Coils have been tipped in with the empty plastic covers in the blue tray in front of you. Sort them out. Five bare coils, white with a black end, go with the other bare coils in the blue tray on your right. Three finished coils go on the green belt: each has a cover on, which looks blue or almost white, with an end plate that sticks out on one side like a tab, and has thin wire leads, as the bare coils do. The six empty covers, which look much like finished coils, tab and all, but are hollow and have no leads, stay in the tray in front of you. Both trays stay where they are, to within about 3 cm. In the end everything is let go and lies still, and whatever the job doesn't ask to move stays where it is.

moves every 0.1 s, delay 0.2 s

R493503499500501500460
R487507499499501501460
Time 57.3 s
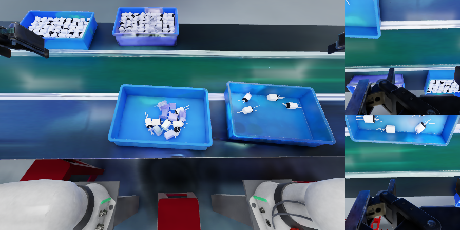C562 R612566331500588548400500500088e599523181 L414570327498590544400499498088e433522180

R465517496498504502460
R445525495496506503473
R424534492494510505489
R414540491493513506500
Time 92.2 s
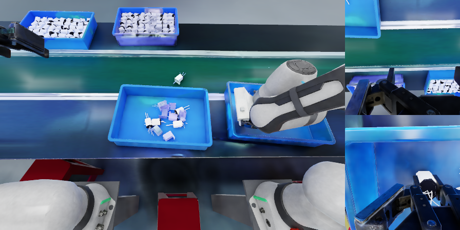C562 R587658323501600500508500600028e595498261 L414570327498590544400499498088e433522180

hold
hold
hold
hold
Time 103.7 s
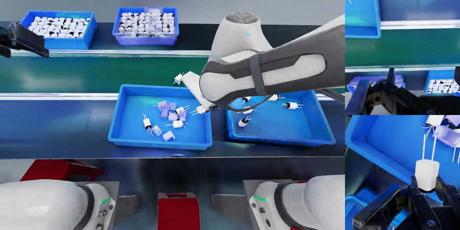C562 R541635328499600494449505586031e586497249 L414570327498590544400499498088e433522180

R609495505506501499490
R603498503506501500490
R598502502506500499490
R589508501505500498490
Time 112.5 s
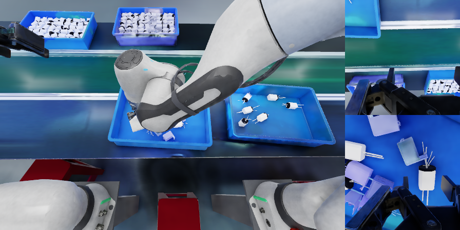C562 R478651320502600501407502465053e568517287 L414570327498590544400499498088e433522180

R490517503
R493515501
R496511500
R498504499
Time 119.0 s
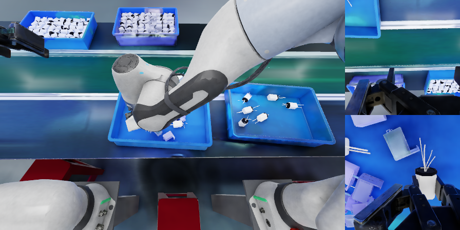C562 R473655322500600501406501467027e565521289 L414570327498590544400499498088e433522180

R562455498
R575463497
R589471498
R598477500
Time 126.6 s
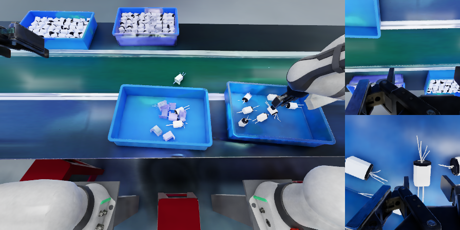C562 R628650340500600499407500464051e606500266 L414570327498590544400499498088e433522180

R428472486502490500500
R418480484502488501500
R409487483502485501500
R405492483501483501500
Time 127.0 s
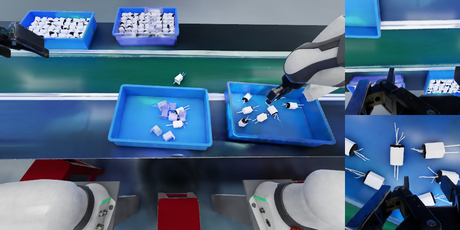C562 R613639340501600499410501456051e600497254 L414570327498590544400499498088e433522180

R403496483501482501500
R404499484500481501500
R404501486500481502500
R405501488500480502500
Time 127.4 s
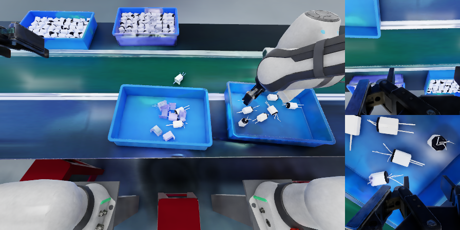C562 R584636337502600500420501439051e595496247 L414570327498590544400499498088e433522180

R404501492500480502500
R401502494499481503500
R399508495498481503500
R397513496497482502500
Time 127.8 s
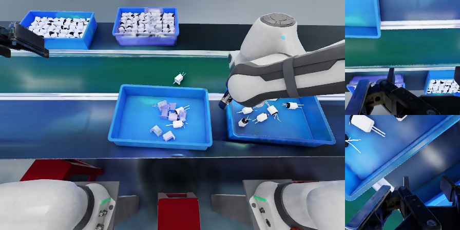C562 R557634332502600502436503424051e591497246 L414570327498590544400499498088e433522180

R401520498496483502500
R404525498496485502500
R416532500495488502500
R425538500495490502500
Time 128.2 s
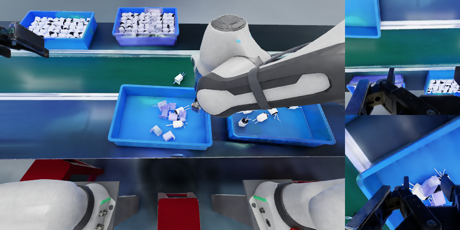C562 R529634329502600504451504413051e587498254 L414570327498590544400499498088e433522180

R442544501496493502500
R455548501496495502500
R469544503497497503500
R479538504498498503500
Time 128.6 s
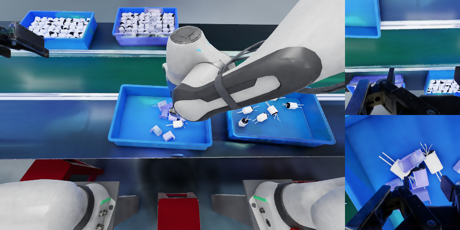C562 R510642328503600502461503408051e581503269 L414570327498590544400499498088e433522180

R486531505498499503500
R489526504499500503500
R489518503499500503500
R489514502500500503500
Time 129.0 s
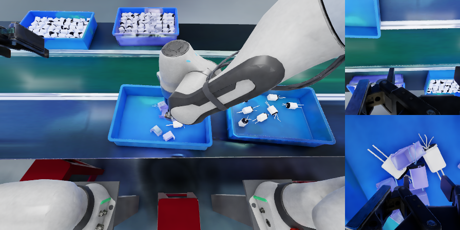C562 R507651328503600500463501407051e577508278 L414570327498590544400499498088e433522180

R488510501
R489509501500500503500
R489508501500501503500
R490509501499501503500
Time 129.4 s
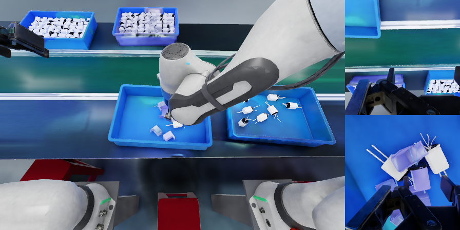C562 R507653328503600500463501407051e576509280 L414570327498590544400499498088e433522180

R492508501
R494507501
R496505501
R498502501
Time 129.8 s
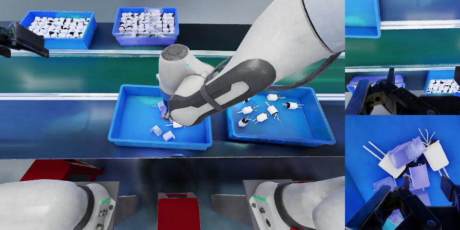C562 R505654328501600500463500407051e576510281 L414570327498590544400499498088e433522180

hold
R501497500
R502497500
R502497500
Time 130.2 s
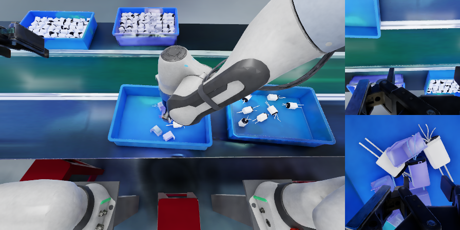C562 R503656328500600499462499407051e575511283 L414570327498590544400499498088e433522180

R502497499
R502497499
R502497499
R502497499
R502497499
R502497499
R502497499
R502498499
R502498499
R503499498
R503500498
R503500498
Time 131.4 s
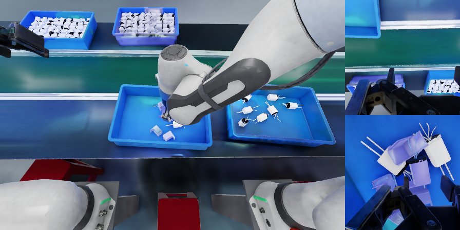C562 R503655329500600500462500407051e575511282 L414570327498590544400499498088e433522180

R503500497
R502500498
R502500498
hold
hold
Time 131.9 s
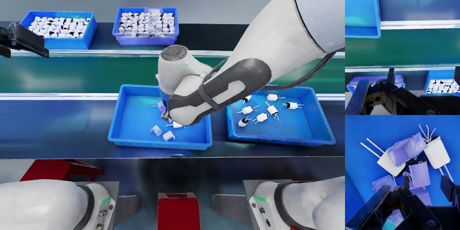C562 R504655329500600499462500407051e575511282 L414570327498590544400499498088e433522180

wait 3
R496502502
R494505504
R490511506501499500500
R487517509
R487522508
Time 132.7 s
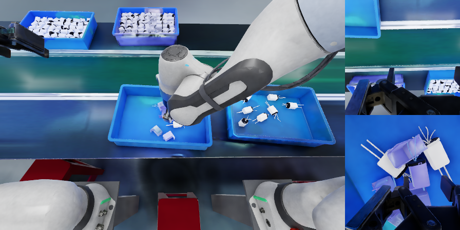C562 R504655328500600500463500407051e575511282 L414570327498590544400499498088e433522180

R486526508
R486526508
R486524508
R492518504
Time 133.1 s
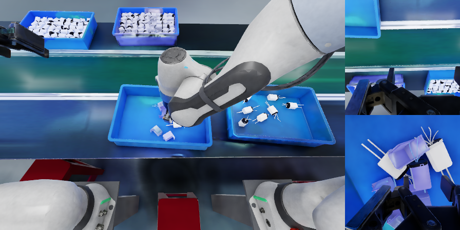C562 R504657329501600500464501407051e575511283 L414570327498590544400499498088e433522180

R498513500
R498510500
R498510500
R497509501
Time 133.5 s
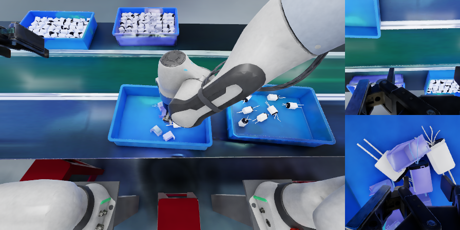C562 R504659328501600500464500407051e574513285 L414570327498590544400499498088e433522180

R497508502
R496508502
R496508502
R497508502
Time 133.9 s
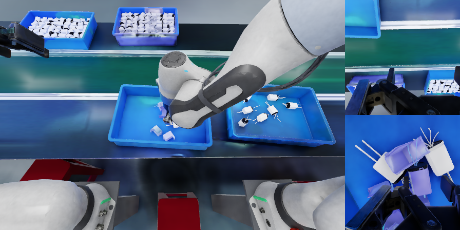C562 R505660328501600500464500407051e574513285 L414570327498590544400499498088e433522180

R497508501
R497506500
R497504500
R497502501
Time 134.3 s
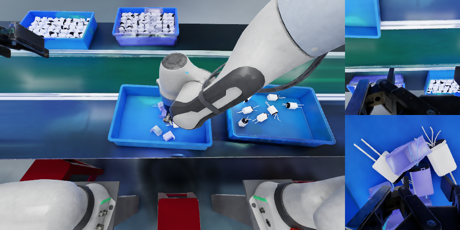C562 R504661328500600501463501407051e573513285 L414570327498590544400499498088e433522180

R497500502
R497498503
R497498503
R498499503
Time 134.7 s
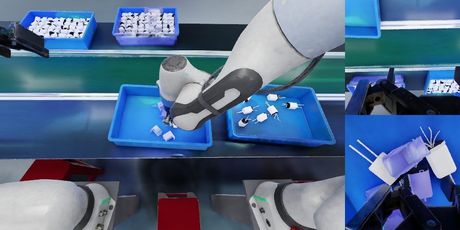C562 R504662328500600500463500407051e573514285 L414570327498590544400499498088e433522180

hold
hold
hold
R501500499500500500460
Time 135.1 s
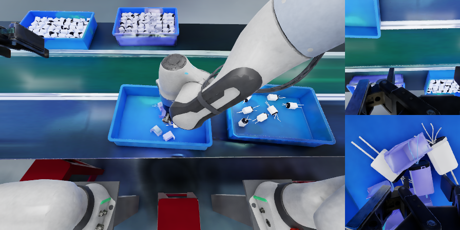C562 R504662329500600501463501407051e573514285 L414570327498590544400499498088e433522180

R501500499500500500460
R501499500500500500460
R501499500500500500467
R502497498500500500471
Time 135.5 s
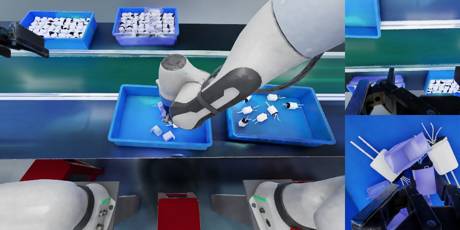C562 R503662329500600501463500407032e573514286 L414570327498590544400499498088e433522180

R502497498500500500471
R502497498500500500471
R502497498
R502497498
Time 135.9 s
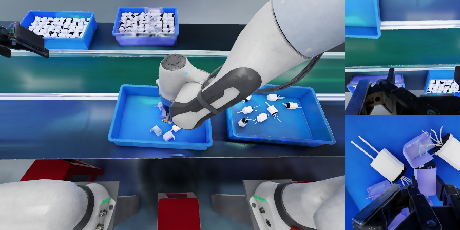C562 R503662329500600501463500407030e573514286 L414570327498590544400499498088e433522180

R502497498
R502497498
R502497498
R502497498
R502497498
R502497498
R502497498
R502497498
R502497499
R502497499
R502498499
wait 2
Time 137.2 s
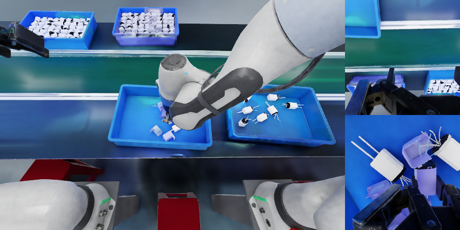C562 R504661328500600501463501407030e573514285 L414570327498590544400499498088e433522180

hold
hold
hold
hold
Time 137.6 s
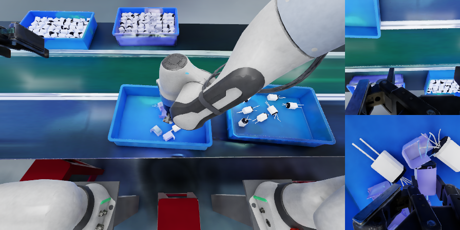C562 R504661328500600501463501407030e573513285 L414570327498590544400499498088e433522180

R499494500
R499487501
R500475501
R501464502
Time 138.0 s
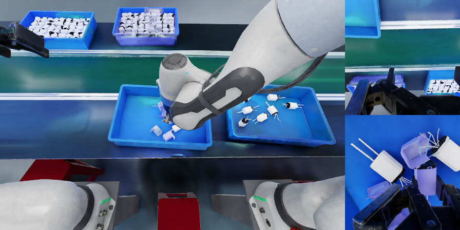C562 R504661328500600500462500407030e574513284 L414570327498590544400499498088e433522180

R502453504
R504446504
R510449512
R516454520
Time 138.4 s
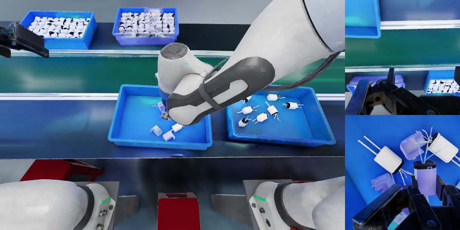C562 R503651328499600499462499408030e576509280 L414570327498590544400499498088e433522180

R525463535
R532471548
R538479562
R540485573
